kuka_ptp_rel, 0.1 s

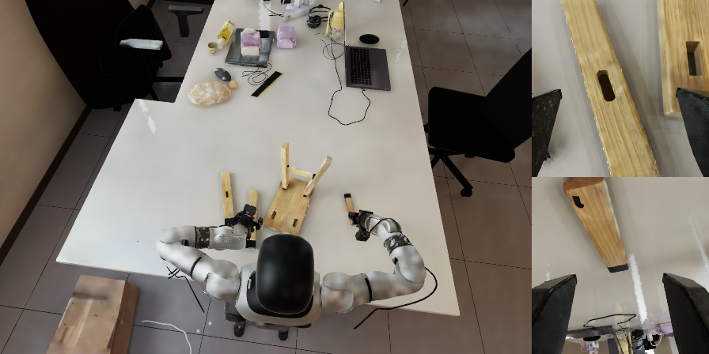R joints -49 -87 68 2 -71 -34 7, 320 -269 75, 56 12 -82, -3 99 13, 45. L joints -48 71 -79 -43 -95 5 58, 276 103 80, 73 -18 -66, -24 -97 0, 59. Camera -146 40 1057, 52 3 -86, 9 -100 3

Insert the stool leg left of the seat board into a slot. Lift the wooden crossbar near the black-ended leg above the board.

R: PTP_REL {A1 -0.13, A2 0.11, A3 0.16, A4 0.25, A5 -0.96, A6 -0.37, A7 -0.57}
R: GRIP(45.2)
L: PTP_REL {A1 0.19, A2 0.05, A3 -0.02, A4 -0.30, A5 0.14, A6 -0.18, A7 0.39}
L: GRIP(60.0)
